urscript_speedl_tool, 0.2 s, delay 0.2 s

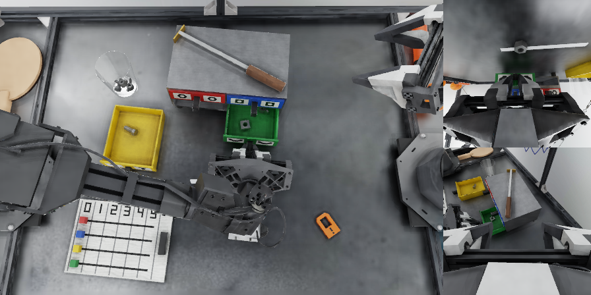R 220 423 267, -68 62 40, 50 -1 87, 76. L 53 647 189, 7 71 70, -100 0 10, 12. Camera 688, -1 96 29, 100 1 0

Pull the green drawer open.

speedl(in_tool([0.000, 0.000, 0.000, 0.00, 0.00, 0.00]), a=5) # right
rq_move(16) # right
speedl(in_tool([0.020, 0.000, -0.021, 0.00, 0.00, 0.00]), a=5) # left
rq_move(231) # left
